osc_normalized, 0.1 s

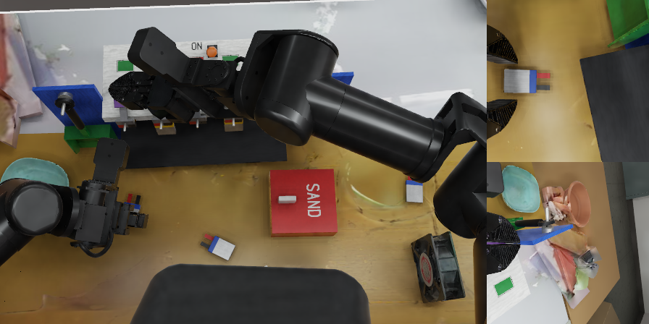R 456 187 283, 28 77 -57, 94 -34 0, 0. L 295 224 39, 15 -3 -99, -21 -98 0, 45. Camera 96 1 1104, 27 -1 -96, -4 -100 0

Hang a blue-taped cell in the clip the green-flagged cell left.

[0.000, 0.000, 0.000, 0.000, 0.000, 0.000, 1.00, 0.006, 0.001, -0.027, 0.002, -0.002, -0.003, 0.13]
